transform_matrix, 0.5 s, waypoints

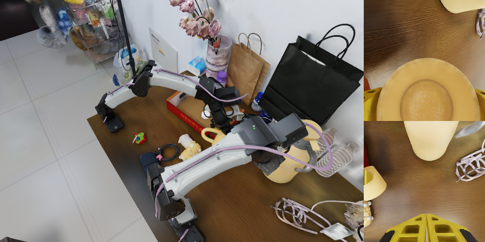R 275 -359 308, 45 1 -89, -3 -100 -3, 0. L 346 -173 119, 2 -62 -78, -15 -78 61, 82. Camera -99 -452 909, 35 47 -81, 80 -59 0
right matrix: 0.893 -0.030 0.449 0.275 -0.038 -0.999 0.010 -0.359 0.449 -0.026 -0.893 0.308; gripper: 0.000
left matrix: 0.988 -0.153 0.016 0.346 -0.111 -0.776 -0.620 -0.173 0.107 0.611 -0.784 0.119; gripper: 0.082

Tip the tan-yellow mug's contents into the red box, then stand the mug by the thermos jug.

right matrix: 0.892 -0.038 0.450 0.276 -0.045 -0.999 0.005 -0.360 0.450 -0.024 -0.893 0.308; gripper: 0.001
left matrix: 0.809 -0.484 0.334 0.369 -0.215 -0.772 -0.599 -0.212 0.547 0.413 -0.728 0.136; gripper: 0.068
